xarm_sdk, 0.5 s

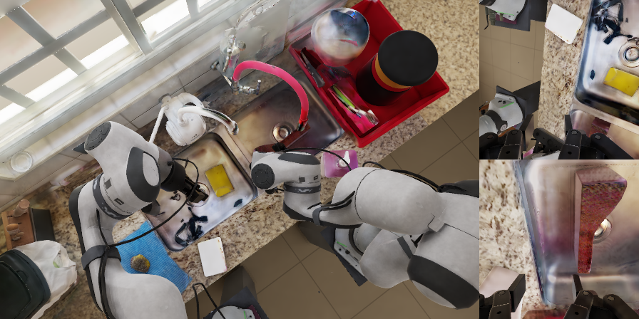R 358 -245 100, 2 -47 -88, 100 -2 3, 58. L 422 80 334, -47 -21 -86, 86 12 -50, 40. Camera 318 16 1214, 13 -9 -99, -58 -82 0
right.set_servo_cartesian([357.7, -245.4, 99.7, 178.0, 28.0, 87.9])
right.set_gripper_position(557)
left.set_servo_cartesian([421.8, 79.8, 334.5, -149.6, 7.2, 102.4])
left.set_gripper_position(380)

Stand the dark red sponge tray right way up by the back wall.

right.set_servo_cartesian([405.4, -236.7, 38.9, 178.6, 29.5, 89.9])
right.set_gripper_position(562)
left.set_servo_cartesian([433.8, 52.1, 336.0, -142.8, 6.6, 114.2])
left.set_gripper_position(382)
